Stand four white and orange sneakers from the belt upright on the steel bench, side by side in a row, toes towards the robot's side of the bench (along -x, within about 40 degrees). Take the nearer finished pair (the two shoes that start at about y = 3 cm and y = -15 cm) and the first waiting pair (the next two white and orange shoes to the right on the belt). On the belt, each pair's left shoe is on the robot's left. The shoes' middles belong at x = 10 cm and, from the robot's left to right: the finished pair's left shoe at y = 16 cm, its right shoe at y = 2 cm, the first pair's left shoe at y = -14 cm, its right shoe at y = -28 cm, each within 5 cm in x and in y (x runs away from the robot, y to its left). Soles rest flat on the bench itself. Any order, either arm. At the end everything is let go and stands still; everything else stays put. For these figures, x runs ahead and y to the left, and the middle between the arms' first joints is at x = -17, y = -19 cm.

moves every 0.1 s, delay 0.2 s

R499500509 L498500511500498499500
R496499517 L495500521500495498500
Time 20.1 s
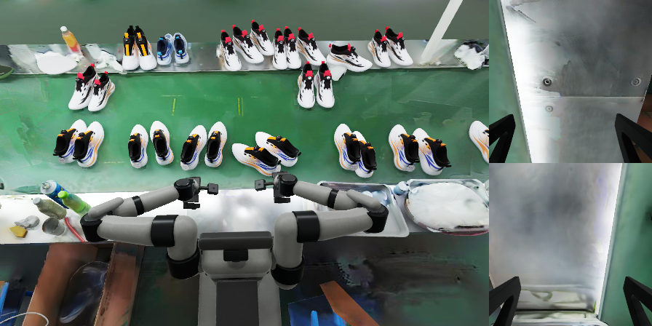C561 R541796377501600505497495600089e596710323 L448799372500600501504501400089e395711318

R495499525500500501500 L493500531501489496500
R493499526500501502500 L495501531500485494500
R492499527500504504500e492505518 L494503531501482494500e504509513
R491501524498507506500e492506517 L493503531502482494500e504510512
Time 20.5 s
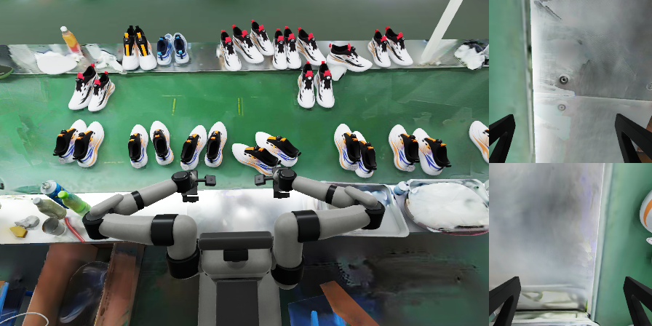C561 R541796385502600506499494600089e594712327 L446798381504600501515501401089e396714320

R492499527500508506500 L494500532502482494500
R492497528501508506500 L494498536504482494500
R493502524499509506500 L495504529502482494500
R493504523499510507500 L495505528502482494500
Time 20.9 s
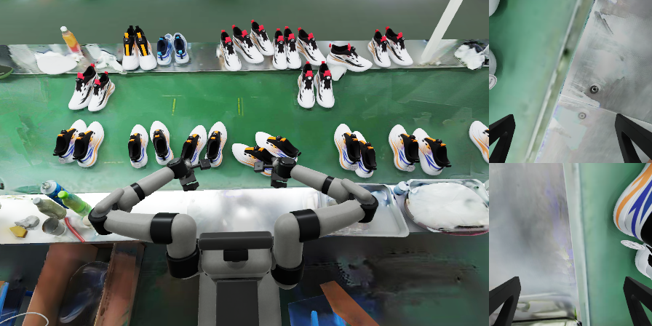C561 R538795396495600505510495599089e592715332 L443798395511599507540502408089e397719325

R492502525500509507500 L495503531503481494500
R493503524500509507500 L495502531504481494500
R493503524500509507500 L496503530503482494500
R493503524501509507500 L496504530503482495500
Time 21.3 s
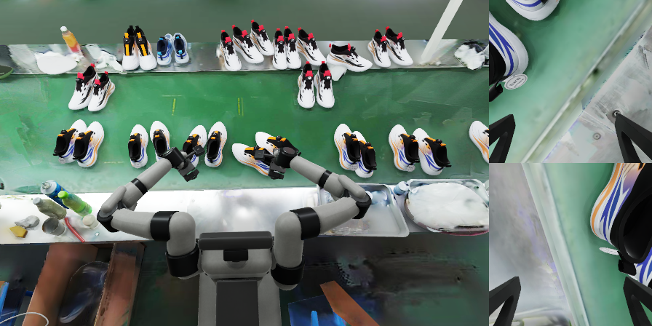C561 R537795407487599506524497597089e589720337 L440799408516597516563502422089e399728330

R492502525502509507500 L497503531504482495500
R492502525501510507500 L499503531504482495500
R492503525501510507500 L498504531504482495500e519521515
R491502525502509507500 L499503531504482495500e521518515
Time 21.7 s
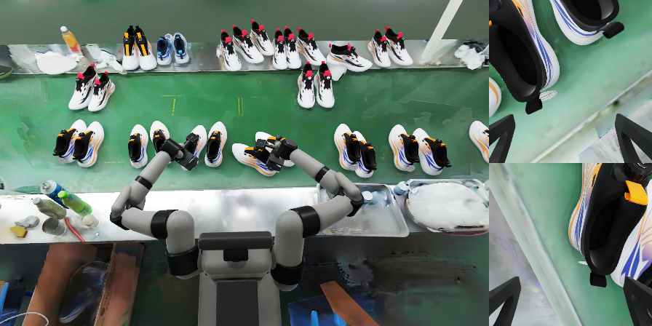C561 R535795417480597511538497593089e586726341 L437799421517595527581502442089e404739335

R491502523502508507500 L497499532505483497500
R492502520502508506500 L498497529505485497500
R493502515501506505500 L501500519503489497500
R493503511500503504500 L500504513501493498500
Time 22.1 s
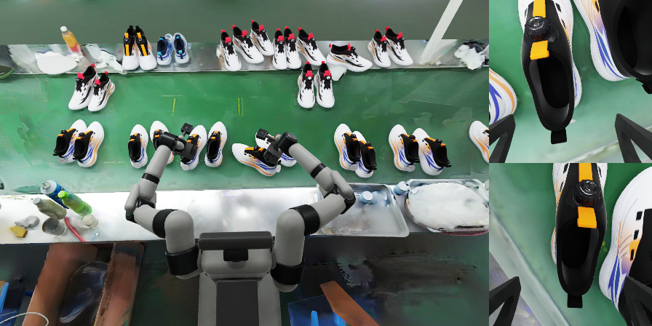C561 R533795428473595517550498587089e582732345 L435799435513592538593502464089e411747341

R494502511500502502500 L498502512500496499500e507492509
R495500510501501502500 L496499513501496500500e504488509
R495498509 L498493514502497500500
R497498509501501501500 L498496510
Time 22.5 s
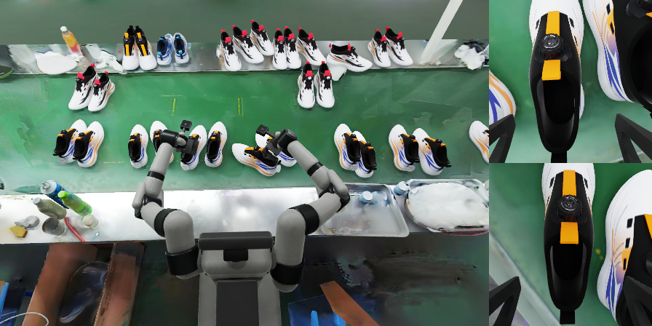C561 R532796432471594519555500584089e579735348 L435801440511591540596500474089e416749344

R498500507 L501499507501499500500
R497497507 L500499506
R498496508502501501500 L499498507501499500500
R497496507 L497497508501498500500
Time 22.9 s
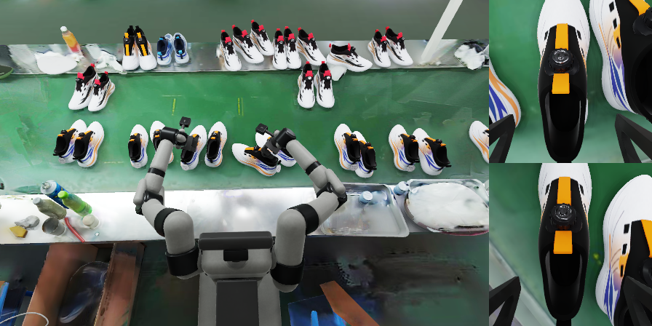C561 R531797434470594519556501583089e577736349 L434800443510591541597500476089e418747347

R497499506 L499498507
R498500504 L500499504
R499500502 L499498503
R498499502 L500499502
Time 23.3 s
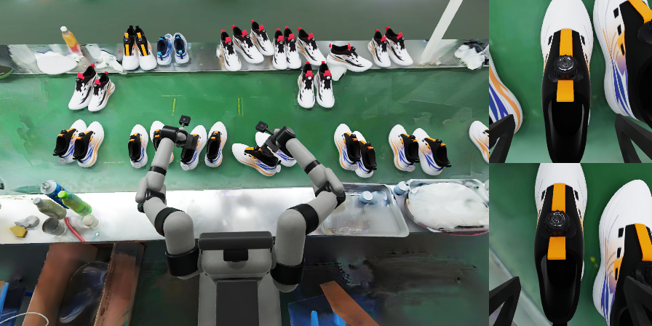C561 R531796436470593520557500582089e576736350 L433800445509591541598500478089e419746348

R498499502 L500498501
R498499501 L500498501
R498499502
R498499501
R498499501
R498499501
R498499501
R498499501
R498499501
R498499501
hold
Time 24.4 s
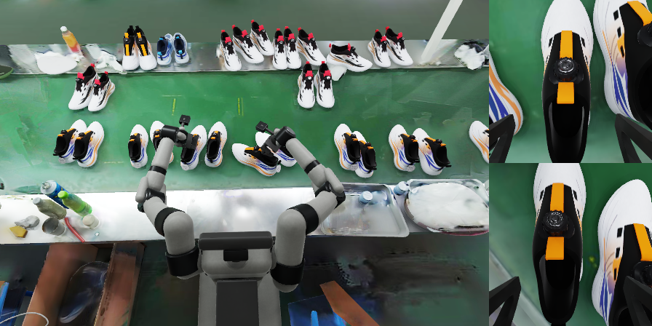C561 R531796437470593521557500582089e576736350 L433800446509590542598500478089e420745348

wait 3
R496501496 L500510502499500500500
R493504492 L500520503497500500500
R491511492 L501528502496500501500
R493520492 L504528502496500501500
R494526495 L504525502497500501500
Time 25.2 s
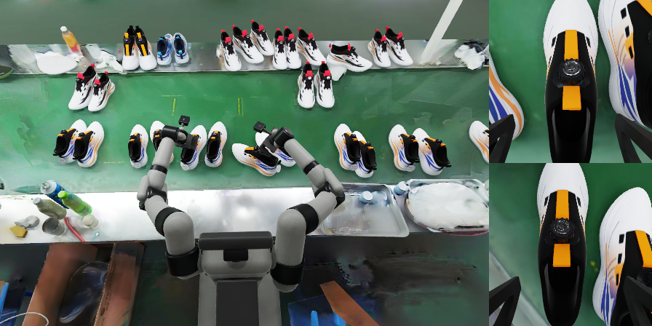C561 R528796436470593522556498583089e576737350 L432804447509591540598500479089e422744350

R493529498 L504522503498501500500
R497519499 L504513502
R498519498 L503510500
R498519500 L502510502
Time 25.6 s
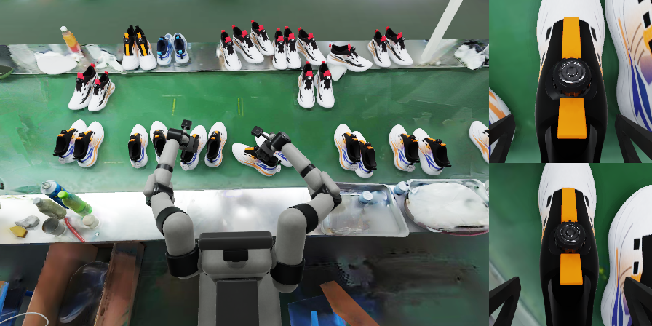C561 R526804435469593522556499583089e574742350 L433814448508593537598500478089e427744353

R497520500 L501513500
R498515498 L502508499
R499512498 L503505500
R499511500 L501506500
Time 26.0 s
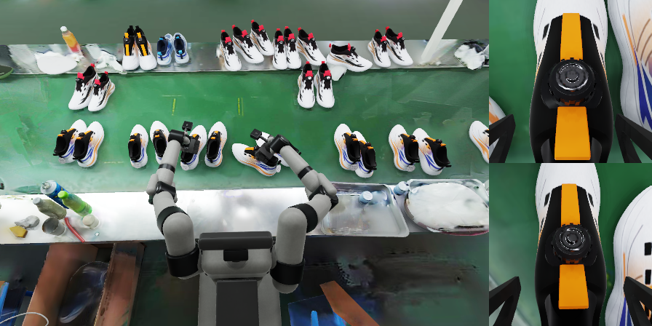C561 R525810435469593522556500583089e573745350 L433817448508593537598500478089e429744354

R500513499 L501507499
R500512498 L501505500
R500510498 L501504500
R499509499 L500504500
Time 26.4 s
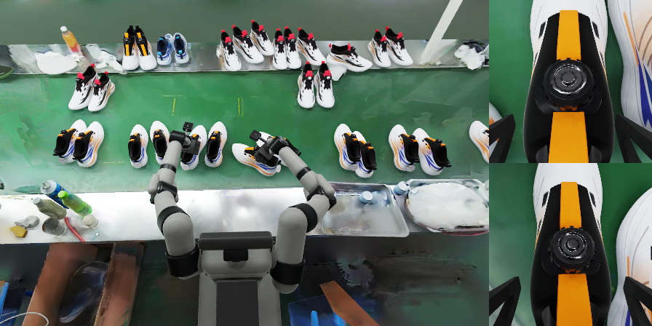C561 R524813436469593522556500583089e571746350 L433819449508593537598500478089e430744354

R500510498 L500503500
R500510498 L501503500
R500509498 L501503500
R501506498 L500502499
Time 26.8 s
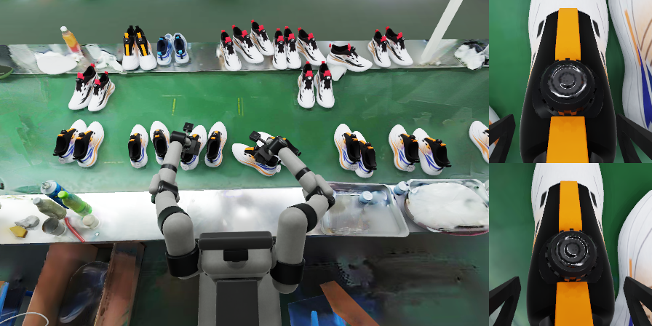C561 R524815436469593522556500583089e571747350 L433820449508593537597500478089e431744355

R501505498
R501504498
R501504498
R501504498
R501504498
R501504498
R501504498
R501503499
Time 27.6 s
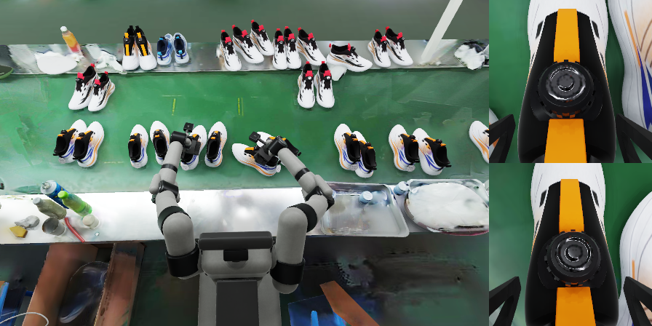C561 R524816436469593521556500583089e570748350 L434821449508593537597500478089e431744355

R501502499
hold
hold
hold
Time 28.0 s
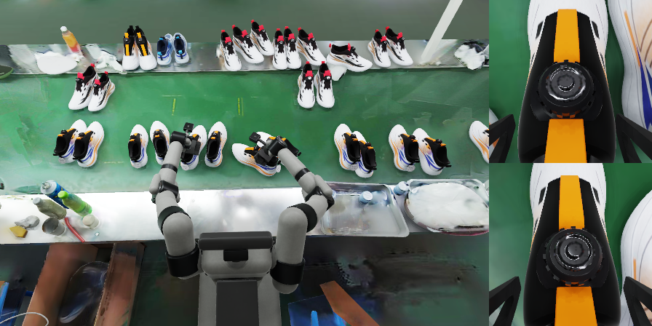C561 R524816436469593521557500582089e570748350 L434821449508593537597500478089e431744355

R500500499500499500460 L500500500500500500460
R500500499500499500460 L500500500500500500460
R500500500500500500460 L500500500500500500460
R500499500500500500460 L500500501500500500460
R501499500500500500460 L500500501500500500460
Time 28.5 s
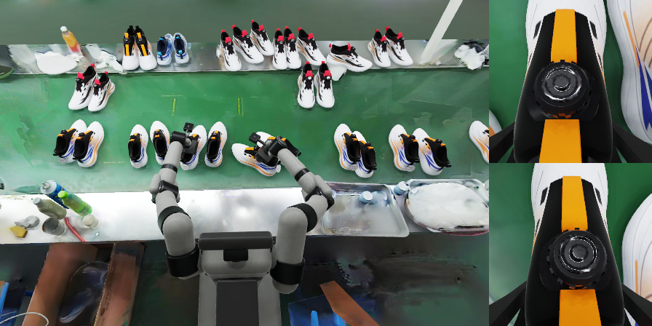C561 R524817436469593521556500583061e570748350 L434821449509593537597500478062e431744355

R501499500500500500460 L499501499499500501460
R499490499 L497490498
R498481499 L496479497
R493474493500497501490 L489467493
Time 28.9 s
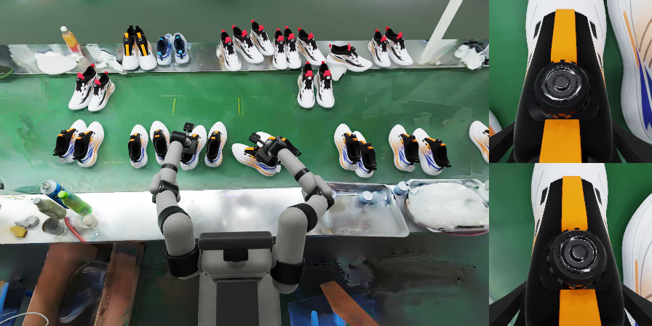C561 R524817436469593521556500583061e570747350 L434820449509593536597499478062e430744355

R489466492501494501490 L481463489
R487469490501490501490 L477468484
R490476490500487500490 L479473481
R495484493500490500490 L487482487
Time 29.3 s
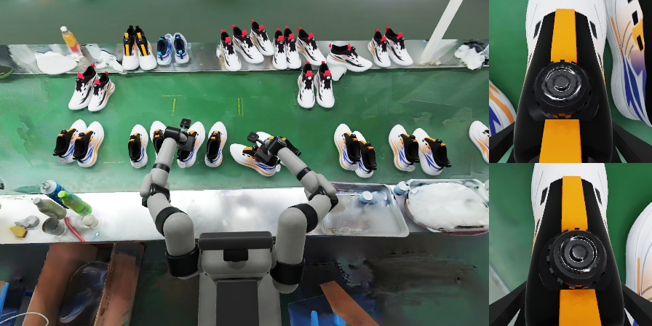C561 R521809432469593519552500586061e573744349 L431808445510593536597499477062e422743351

R495484496501490500490 L488482485
R493483494502487500490 L488475482501501500490
R493485495501489500490 L490479486e480489487
R494487495501490500490 L487484486500508502490e477473486
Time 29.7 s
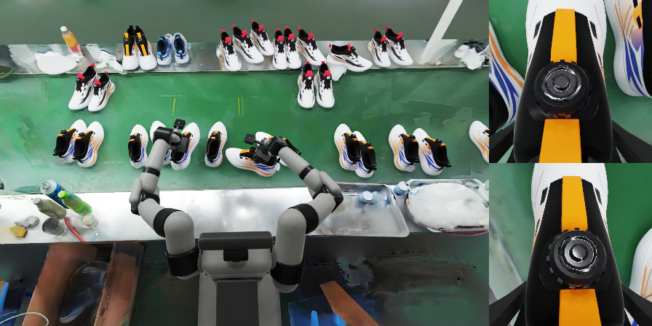C561 R518805428466593513538501593061e576739349 L428799438510593535597498477062e414743345

R495487493501488499490 L491483482500516502490
R493488490501487499490 L491479484501519502490
R492487492501487500490 L488479490503518503490
R492489491501487500490 L492484488502519502490
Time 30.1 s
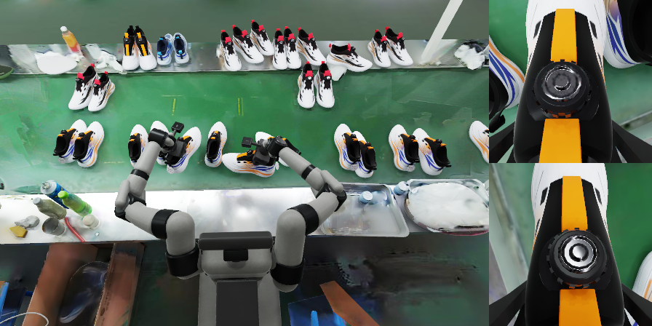C561 R516803424465593507522501597061e577735349 L426794430516594531592497461062e405734338

R492490490501486499490 L496487486501520501490
R491491489501486500490 L494488485500519501490
R491491489501486500490 L494488486501519502490
R492492489501486499490 L496489485501519502490
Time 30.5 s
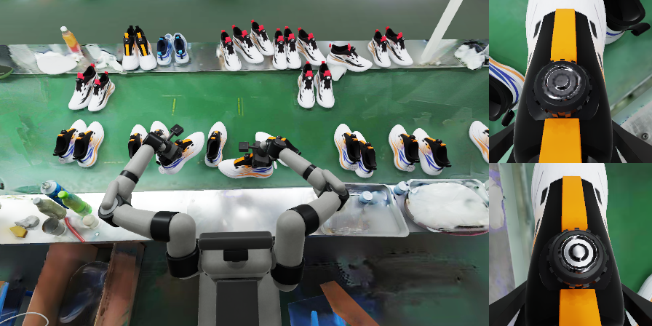C561 R513802419465594500504501600061e578733348 L424790424524593526578498437062e399723332

R491493489501486499490 L497492484500519501490
R490492489501486500490 L497495483500519501490
R491492489501486500490 L496496482500519502490
R492493489501486499490 L497497481500520502490
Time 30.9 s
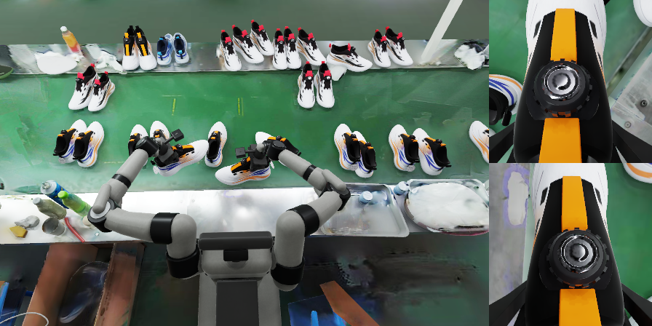C561 R509801414466594494484501599061e579731348 L424787418530593519557498418062e396716326

R491494489501486499490 L497498482501520501490
R490493488501486500490 L496499482500519501490
R489493488501485500490 L496503480499519501490
R489493488500485500490 L497505480500519501490
